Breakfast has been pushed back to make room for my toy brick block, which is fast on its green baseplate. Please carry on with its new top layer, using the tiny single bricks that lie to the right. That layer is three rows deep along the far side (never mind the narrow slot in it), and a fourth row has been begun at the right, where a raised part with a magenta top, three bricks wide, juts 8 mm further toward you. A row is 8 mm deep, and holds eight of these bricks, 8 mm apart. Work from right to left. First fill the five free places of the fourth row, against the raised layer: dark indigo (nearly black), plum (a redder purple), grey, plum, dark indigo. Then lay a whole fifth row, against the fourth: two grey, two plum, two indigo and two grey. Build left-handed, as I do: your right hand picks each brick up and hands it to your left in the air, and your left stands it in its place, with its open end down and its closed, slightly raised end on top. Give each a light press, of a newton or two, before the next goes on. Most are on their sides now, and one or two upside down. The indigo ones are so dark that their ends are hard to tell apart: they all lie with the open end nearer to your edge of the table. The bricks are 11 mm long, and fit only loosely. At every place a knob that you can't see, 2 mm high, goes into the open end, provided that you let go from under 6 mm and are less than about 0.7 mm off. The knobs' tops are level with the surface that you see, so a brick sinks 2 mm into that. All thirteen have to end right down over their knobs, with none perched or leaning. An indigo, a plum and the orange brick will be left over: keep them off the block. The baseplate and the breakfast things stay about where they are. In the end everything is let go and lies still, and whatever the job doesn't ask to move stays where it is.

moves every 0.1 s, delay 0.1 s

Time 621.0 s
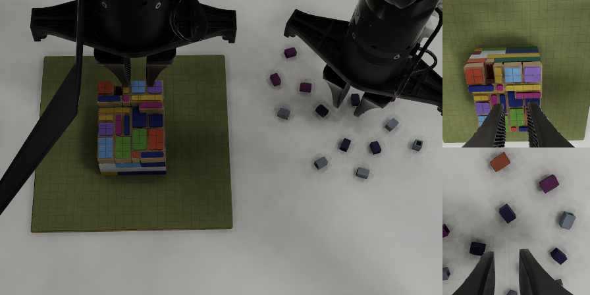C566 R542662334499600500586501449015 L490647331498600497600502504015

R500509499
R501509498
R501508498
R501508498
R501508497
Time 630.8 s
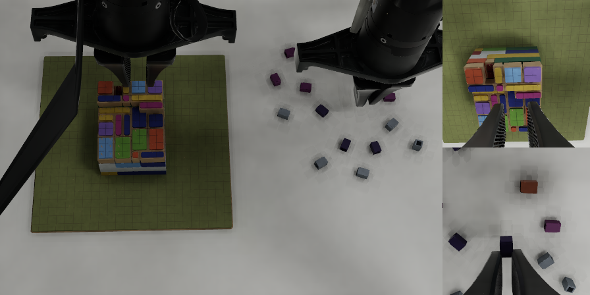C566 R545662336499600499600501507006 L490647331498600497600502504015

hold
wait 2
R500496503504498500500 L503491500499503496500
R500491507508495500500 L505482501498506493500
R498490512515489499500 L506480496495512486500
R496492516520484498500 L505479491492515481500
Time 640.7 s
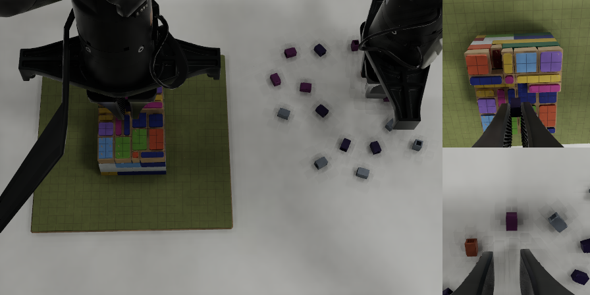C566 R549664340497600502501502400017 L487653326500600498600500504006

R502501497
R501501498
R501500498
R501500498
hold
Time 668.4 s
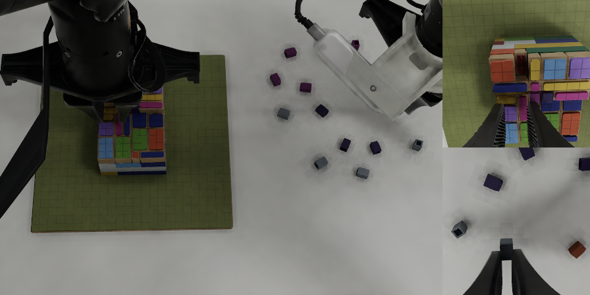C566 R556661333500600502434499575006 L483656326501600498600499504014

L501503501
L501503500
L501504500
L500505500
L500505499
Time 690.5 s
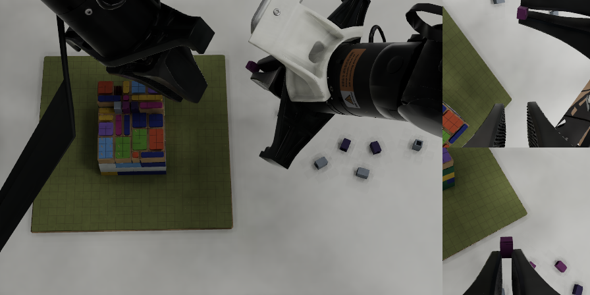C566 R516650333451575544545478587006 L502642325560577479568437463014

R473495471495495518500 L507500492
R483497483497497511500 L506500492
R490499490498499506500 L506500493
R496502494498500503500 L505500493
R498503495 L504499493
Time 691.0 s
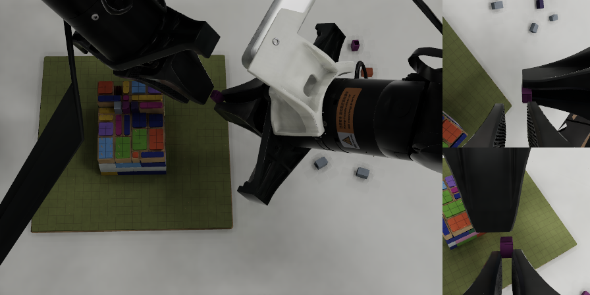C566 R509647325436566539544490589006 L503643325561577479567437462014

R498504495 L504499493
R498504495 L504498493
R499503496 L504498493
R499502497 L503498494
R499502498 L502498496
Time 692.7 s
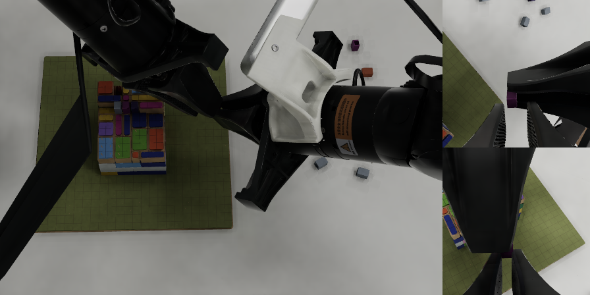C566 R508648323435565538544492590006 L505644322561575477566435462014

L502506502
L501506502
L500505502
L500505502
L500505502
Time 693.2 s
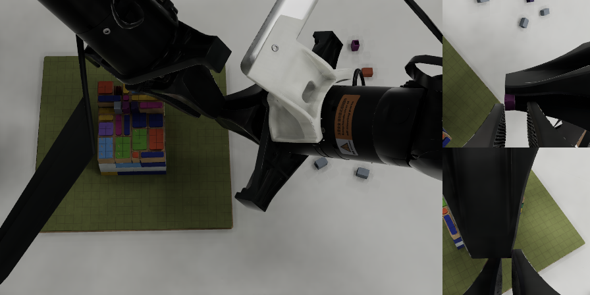C566 R508648323435565538544492590006 L506644322562575477566435462014

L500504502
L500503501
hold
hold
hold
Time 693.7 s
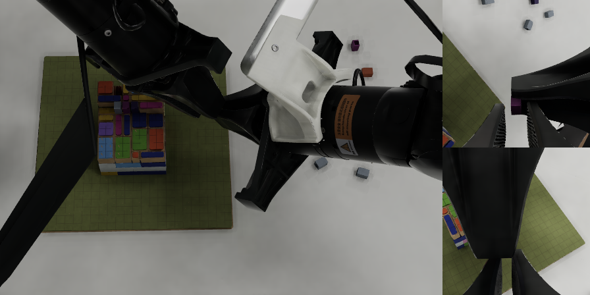C566 R508648323435565538544492590006 L506645322561576478566435462014

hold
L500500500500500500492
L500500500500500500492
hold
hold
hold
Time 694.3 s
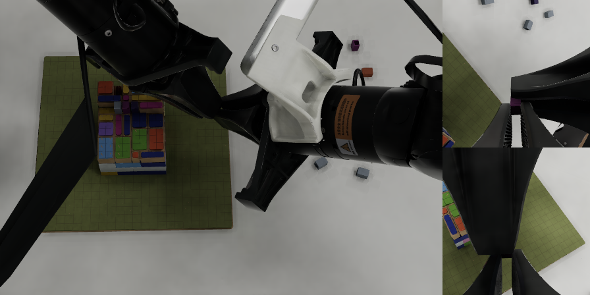C566 R508648323435566538544492590006 L506645322561576478566435462006

hold
L500500500500500500506
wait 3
R500500500500500500514
R500500500500500500510
R500500500500500500505
hold
hold
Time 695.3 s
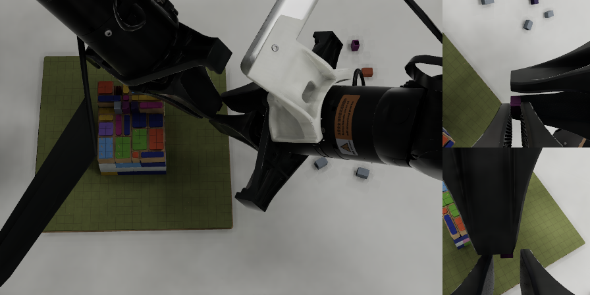C566 R508648323435566538544492590017 L506645322561576478566435462006

hold
R511498506500503496500 L489496499498498506500
R522495512500507492500 L477492497496496511500
R534498526499513486500 L465497493494491521500
R542502539499517481500 L458500491494488528500
R550509544494521476500 L455506494497483534500
R555513542489524473500 L454509495500480536500
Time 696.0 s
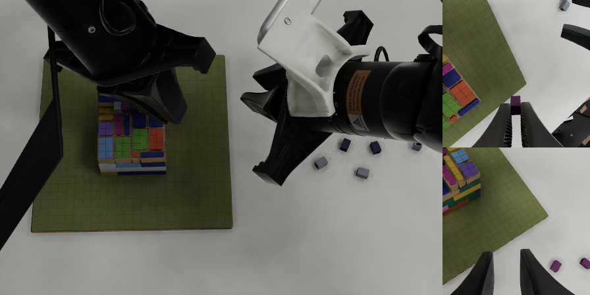C566 R518648331451575544553485584017 L496645320545586478582450473006

R553520526480523472500 L458509502505478534500
R549525510473521473500 L460508509510477532500
R534526489467515479500 L471509517513480525500
R523525477464510484500 L480511522514482520500
R511525473467504491500 L491508520511489511500
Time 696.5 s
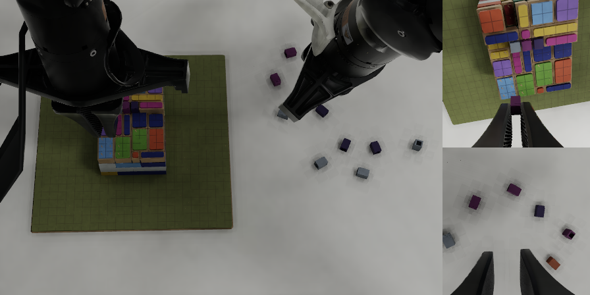C566 R534656340493596528569484571017 L482650320508599490600492497006

R504525473471502496500 L497507515506494506500
R503519483482501499500 L500504510503498502500
R503512491491500500500 L502502509
R503506498496500500500 L502500509503499500500
R503504500 L502499508503499500500
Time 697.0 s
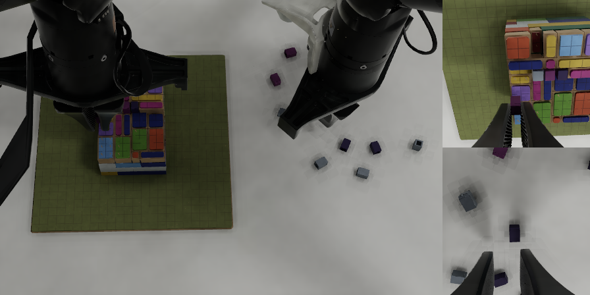C566 R536663332500600500570500571017 L481654323501600495600500504006

R503504501 L501497508503499500500
R502503501 L501497507
R502502501 L501497507
R502501501 L501497507
L501497506
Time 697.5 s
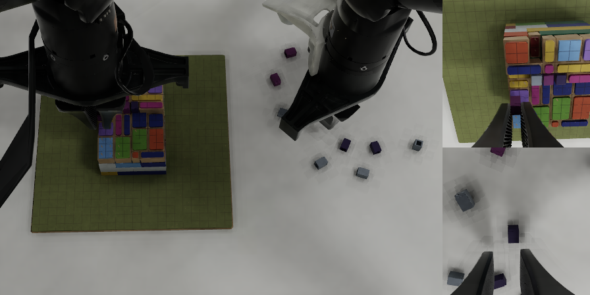C566 R537664332501600499570500571017 L481654324501600496600499504006

L500498504
hold
hold
hold
hold
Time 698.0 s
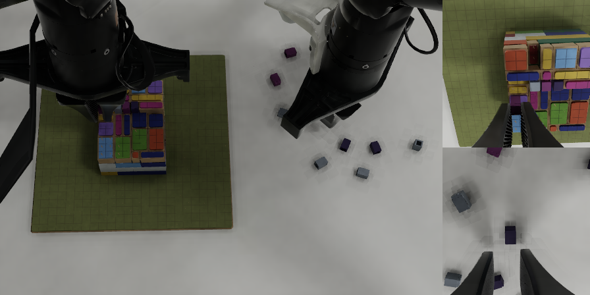C566 R537665333500600499570501571017 L481653325501600498600499504006

hold
R500502500 L501502501
R501504500 L503504503
R502507501 L503505504
R502509501 L503505504
R501510501 L502504503
R500509500 L502503503
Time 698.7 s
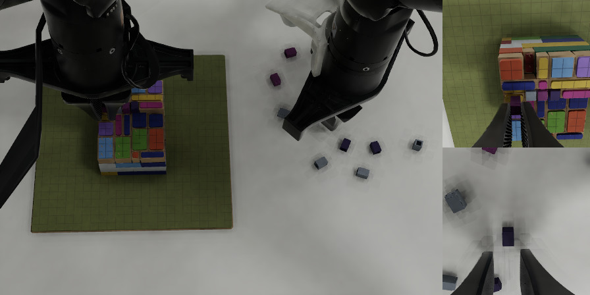C566 R538666333501600498570501571017 L482655326500600498600500504006

R500508500 L501503503
R500507499 L500502502
R501506498 L500501502
R501505498 L499501501
R501504498
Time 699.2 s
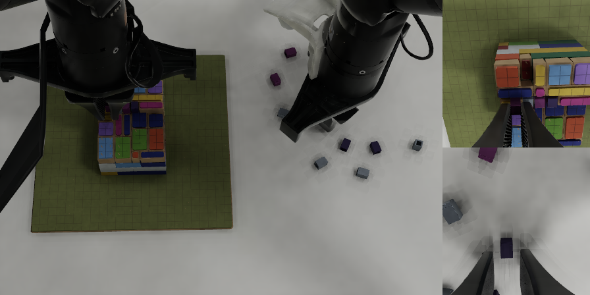C566 R537668333500600498570501571017 L482656327501600498600500504006

R501504497
R501503498
R501503498
R501502498
R501501498
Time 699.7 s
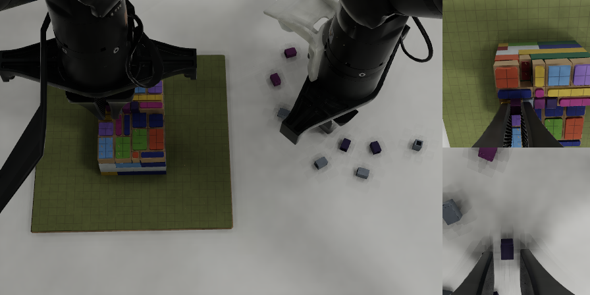C566 R537669333500600498570501571017 L482656327501600498600499504006

hold
hold
hold
hold
R500500501501500500489 L499498498
R500500501501500500489 L498495496
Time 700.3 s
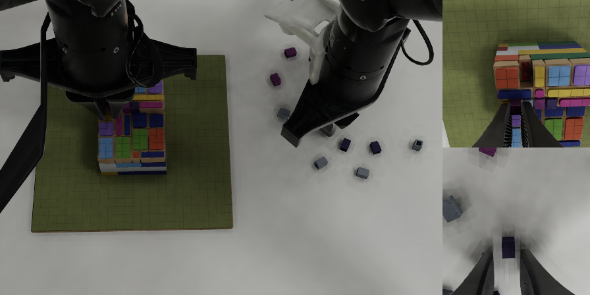C566 R537669332500600498570501571013 L482656327501600498600499504006

L494490493
L491484489
R500497500 L492482490
R500496500 L493484491
R500490500500500500506 L496492495
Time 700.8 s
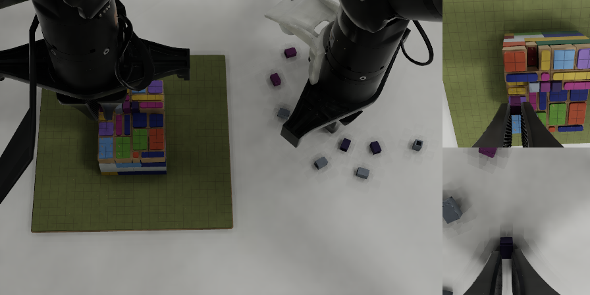C566 R537670333500600498570501571006 L481653325502600499600498505006

R500484500 L498499497
R500479500 L500502499
R500478500 L501503500
R499480501 L500504500
R498483501 L500503501
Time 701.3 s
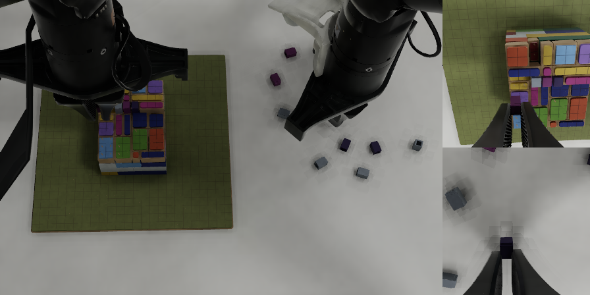C566 R538665332500600499570501571006 L481653325501600499600499504006

R498488501 L501502502
R498492501 L502500502
R498494502 L502499502
R498494502 L501498502
R498494502 L501498501
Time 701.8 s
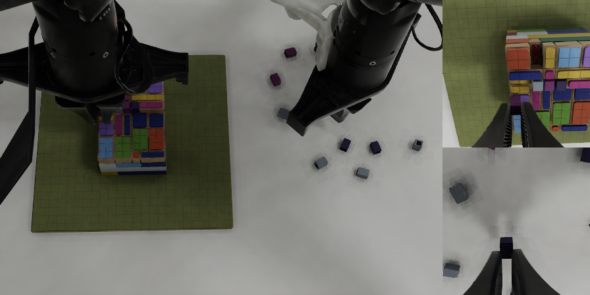C566 R538663332500600499571501571006 L481654325501600498600500504006

R498494502 L501498501
R498495502 L501498502
R499496501 L501498501
hold
hold
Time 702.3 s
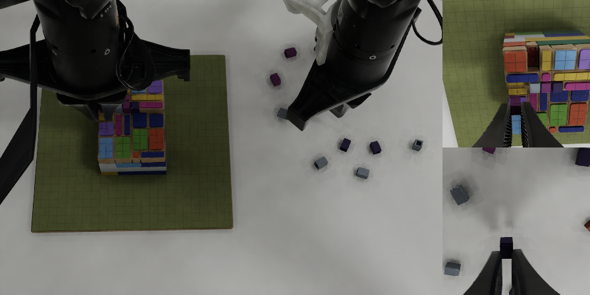C566 R538661333500600499571501571006 L481654326501600499600499504006

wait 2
L499498499
L498495497
L497492495498500500500
L496490494496500500500
L497490495495500500500
L500491497495500500500
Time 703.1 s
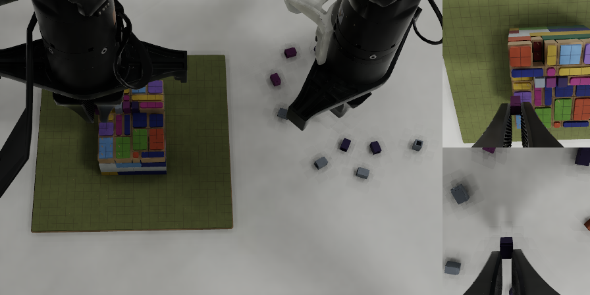C566 R538661333500600499571501571006 L480653325500600496600500504006

L503496499496499499500
L504501500
L504506500
L503507501
L503505501
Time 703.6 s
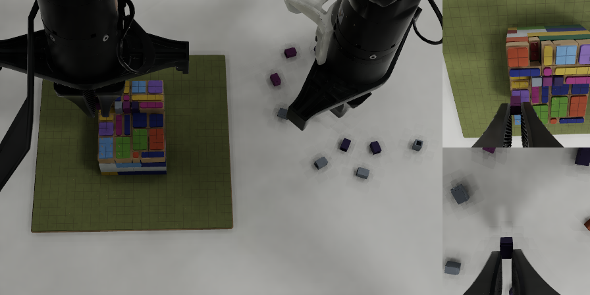C566 R538661333500600499571501571006 L481652325500600493600500504006

L503504501
L504503500
L503502500
L503501500
L503500499
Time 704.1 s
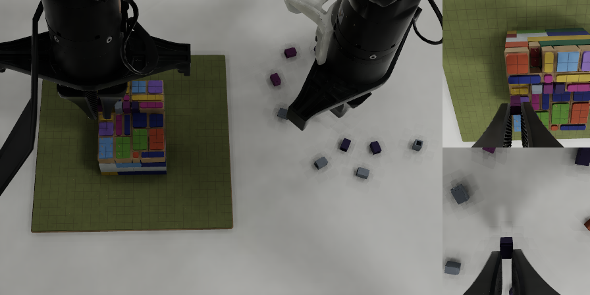C566 R538661333500600499571501571006 L481653326499600492600501504006

L503500499
L503500499
L502500499
hold
hold
hold
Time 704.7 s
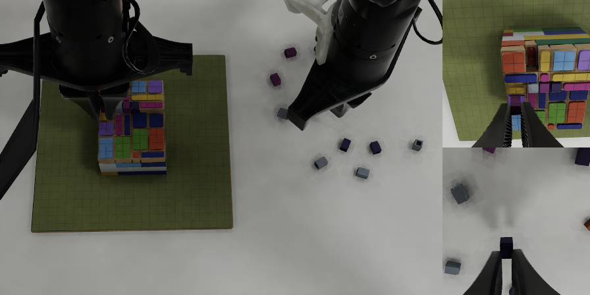C566 R538661333500600499571501571006 L481653326500600492600500504006

hold
L499500501
L498500501
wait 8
L502502500
L503504500
L504505501
L504505502
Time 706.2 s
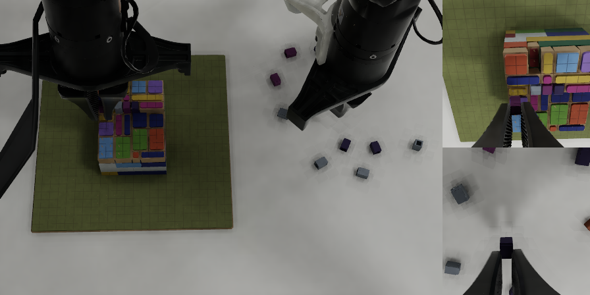C566 R538661333500600499571501571006 L481654326500600491600501504006

L504504503
L504503504
L504502503
L504502503
L503501502
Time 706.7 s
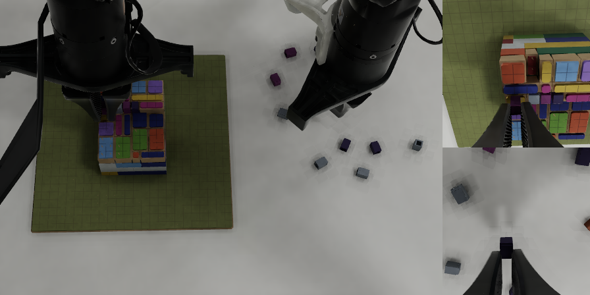C566 R538661333500600499571501571006 L482656326500600491600501504006

L503501502
L503500501
L502500501
L502500501
hold
hold
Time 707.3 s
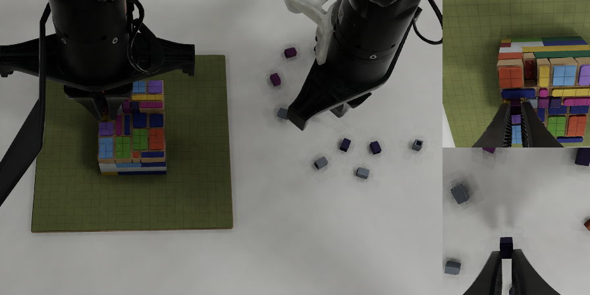C566 R538661333500600499571501571006 L482656327500600491600500505006

hold
hold
L501500499
L502500498
L502500498
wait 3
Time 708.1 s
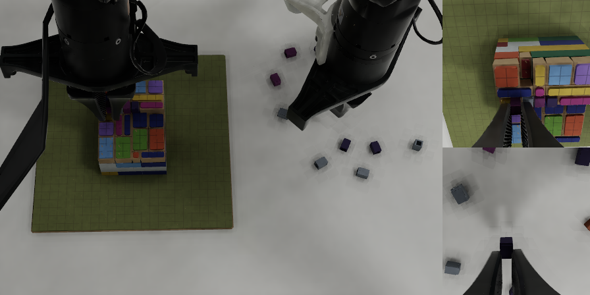C566 R538661333500600499571501571006 L483656327500600491600500505006

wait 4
L498498498
L497495497
L494490494
L491485491
L490484490
L491486492
L494493495
L496499498
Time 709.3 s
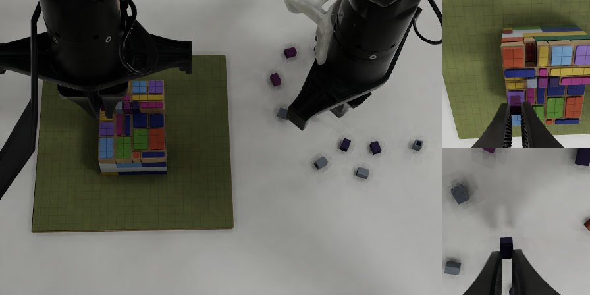C566 R538661333500600499571501571006 L481652325501600493600499505006

L498503500
L499504501
L499505502
L499504503
L499502503
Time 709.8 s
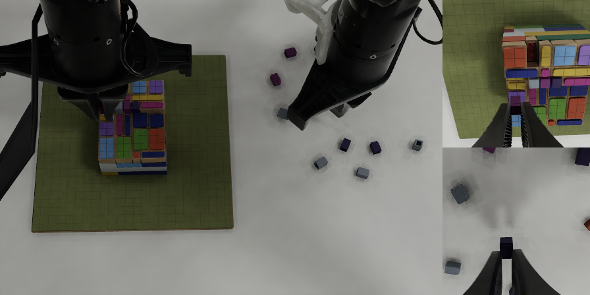C566 R538661333500600499571501571006 L481653325501600492600500505006

L499501502
L499500502
L499500502
L499500501
L498500501
L498500501
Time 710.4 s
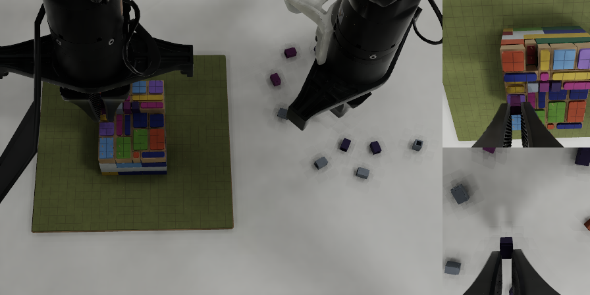C566 R538661333500600499571501571006 L482654325500600492600500505006

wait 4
L498497499
L497495497
L496492496497501500500
L496490495494501500500
L496490495493500500500
L498492496493500500500
L500499498495500500500
L501504500496500501500
